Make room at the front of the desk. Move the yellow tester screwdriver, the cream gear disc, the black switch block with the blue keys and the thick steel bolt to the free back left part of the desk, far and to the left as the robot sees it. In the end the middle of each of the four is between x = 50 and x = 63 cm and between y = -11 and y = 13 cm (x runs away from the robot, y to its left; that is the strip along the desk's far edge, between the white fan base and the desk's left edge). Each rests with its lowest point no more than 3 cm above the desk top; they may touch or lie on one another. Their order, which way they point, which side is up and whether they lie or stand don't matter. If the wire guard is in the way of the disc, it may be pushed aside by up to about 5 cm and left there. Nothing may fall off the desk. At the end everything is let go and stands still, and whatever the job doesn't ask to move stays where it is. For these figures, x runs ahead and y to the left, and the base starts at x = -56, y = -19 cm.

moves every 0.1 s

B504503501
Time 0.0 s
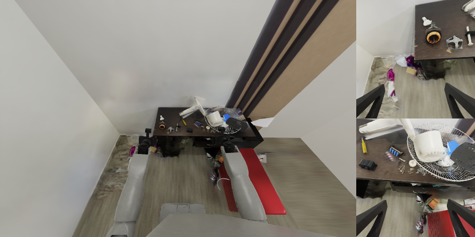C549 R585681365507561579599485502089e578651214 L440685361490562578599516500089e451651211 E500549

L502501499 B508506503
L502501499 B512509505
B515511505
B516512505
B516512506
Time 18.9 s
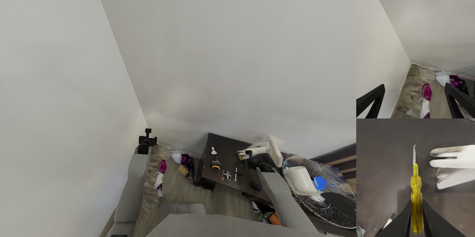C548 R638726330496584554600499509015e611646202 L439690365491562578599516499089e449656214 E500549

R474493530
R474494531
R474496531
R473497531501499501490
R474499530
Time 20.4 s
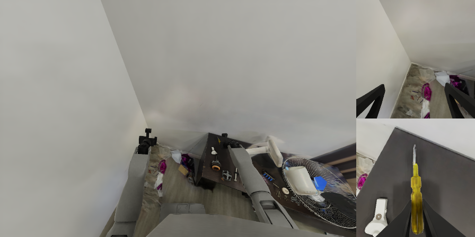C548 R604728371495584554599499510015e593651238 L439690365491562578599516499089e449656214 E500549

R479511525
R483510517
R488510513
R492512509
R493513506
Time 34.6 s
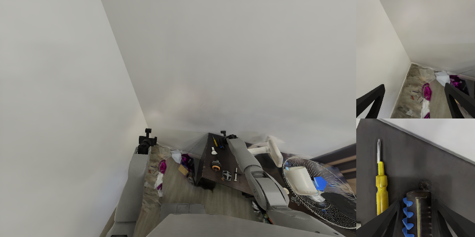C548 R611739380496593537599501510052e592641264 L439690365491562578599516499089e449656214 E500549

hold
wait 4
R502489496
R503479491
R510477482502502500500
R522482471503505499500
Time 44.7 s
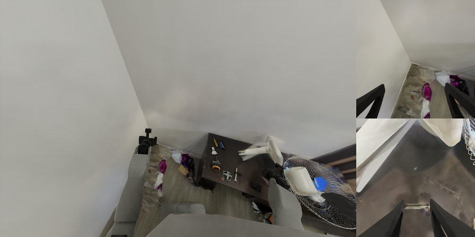C548 R675723308542574552578500437037e587653198 L439690365491562578599516499089e449656214 E500549

R478493531501494500490
R479494531500495500490
R479494532500495500490
R479494533501494499490
R479496533501494499490
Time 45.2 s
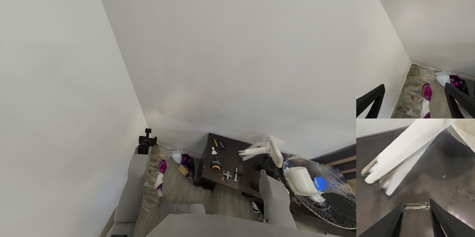C548 R663721323537575555583500445037e586654204 L439690365491562578599516499089e449656214 E500549

R480498531501494500490
R481499531500495500490
R482499532500495499490
R481499533501494499490
R480499532501494499490
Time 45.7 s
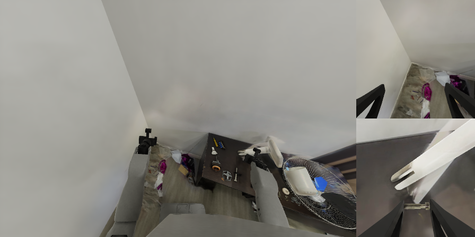C548 R651723337531575559588501453037e586655212 L439690365491562578599516499089e449656214 E500549

R482499531500495499490
R482499531500495499490
R481499533501494500490
R481500532501494500490
R483501531501495499490
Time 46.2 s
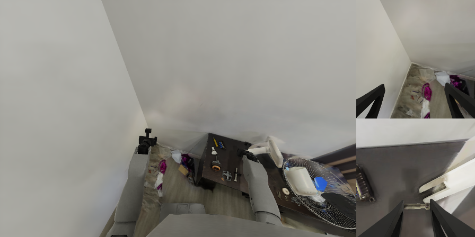C548 R641724351525575561592501461037e586655222 L439690365491562578599516499089e449656214 E500549

R482504531501495499490
R481506532501495499490
R484513527500496499490
R489516522500497499490
R494512515
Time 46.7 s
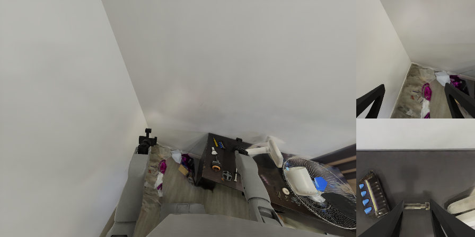C548 R632731364522575562595500467037e585653233 L439690365491562578599516499089e449656214 E500549

R497511510
R499513505
R499515503
R499511504
R499508503
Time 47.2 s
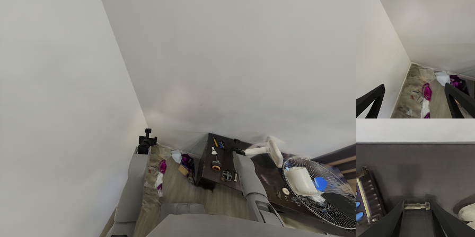C548 R632738364522575562594499467037e585652238 L439690365491562578599516499089e449656214 E500549

R500502505
R500501505
R500504504
R499506503
R499506503
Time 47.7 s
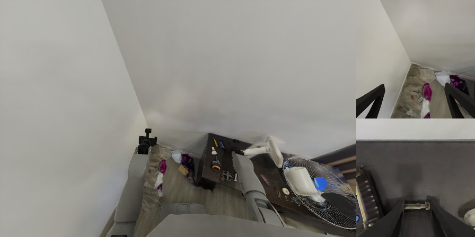C548 R632740365522575562594499467037e585652240 L439690365491562578599516499089e449656214 E500549

R500503503
R500500503501499500515
R500498503501499500515
R501498502501499500514
R501499502
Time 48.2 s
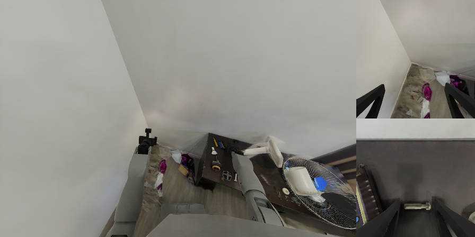C548 R631741366521575563595500468051e585652241 L439690365491562578599516499089e449656214 E500549

R501499502
hold
R501498501
R501499501
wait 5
R498489496
R498478491
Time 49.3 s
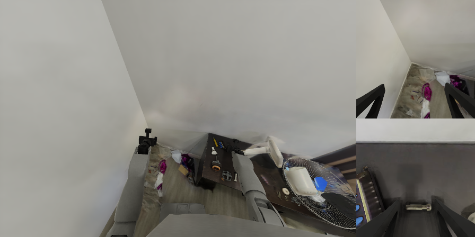C548 R631738366521574564595500469051e585652239 L439690365491562578599516499089e449656214 E500549

R502472481501503500500
R509476469500506499500
R512486464500508500500
R512494465501509501500
R515498466501509500500
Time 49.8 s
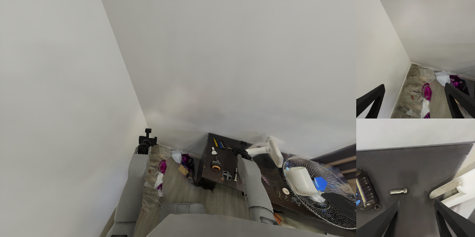C548 R638727353530572562591499458051e582655224 L439690365491562578599516499089e449656214 E500549

R517498468501509500500
R519499469501510500500
R520499469501510500500
R518499470502510500500
R518500470502510499500
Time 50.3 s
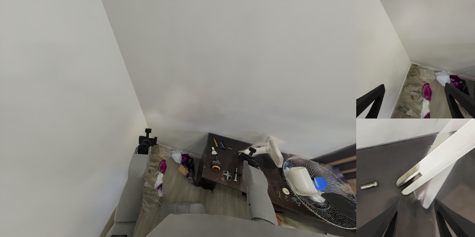C548 R650726338542570558582499443051e578656215 L439690365491562578599516499089e449656214 E500549

R518501469502510499500
R518501469501510500500
R519500469501510500505
R519500470502510499505
R519500470502510499500
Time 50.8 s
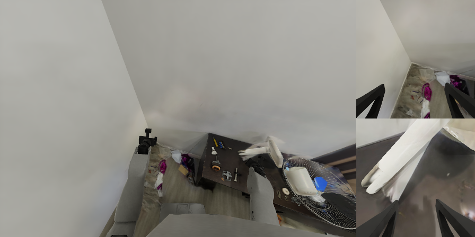C548 R661725324553567552571499429055e574656210 L439690365491562578599516499089e449656214 E500549

R519502469501510500500
R519502469501510499500e499499488
R520501470501510499500e500499488
R522501468501509499500
R523500468501510499500
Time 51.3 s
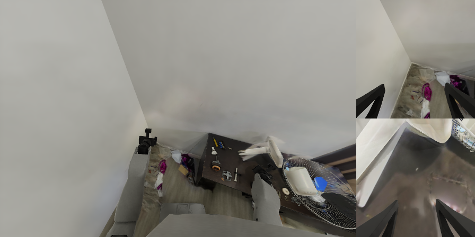C548 R672725309562565543557499418055e573656205 L439690365491562578599516499089e449656214 E500549

R522500469501510498500
R520502471501510499500
R518504470501510499500
R518504471501510499500e503499492
R519504469501510499500e506499491
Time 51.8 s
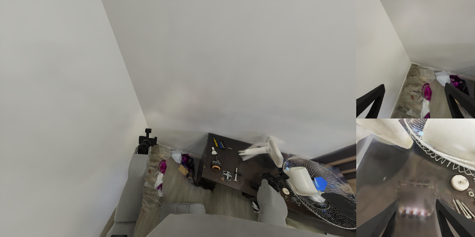C548 R683725295571562533542501409055e573656204 L439690365491562578599516499089e449656214 E500549

R522504467500510499500
R526502467500510498500
R524503471500510498500
R513503483500506499500
R511504489501504500500
